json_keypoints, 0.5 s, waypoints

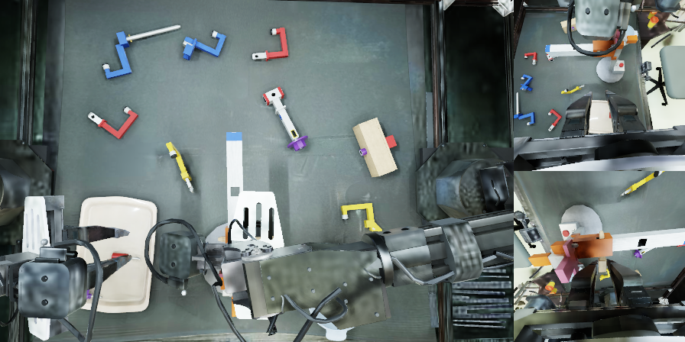R -74 -30 194, 2 -2 -100, 100 -3 2, 16. L -74 156 237, 5 -65 -76, -100 -4 -4, 25. Camera -3 -2 699, 7 -5 -100, 0 -100 5
{"right": {"points": [-75.8, -27.3, 313.7, -91.9, -29.0, 193.4, -56.0, -30.3, 194.0]}, "left": {"points": [-79.9, 234.7, 328.1, -96.6, 155.6, 236.6, -51.3, 157.2, 238.2]}}

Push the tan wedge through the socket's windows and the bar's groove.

{"right": {"points": [-73.3, -23.8, 315.3, -81.6, -22.8, 195.1, -61.6, -23.5, 195.4]}, "left": {"points": [-79.9, 234.6, 327.9, -96.9, 155.5, 236.3, -51.0, 157.1, 237.9]}}
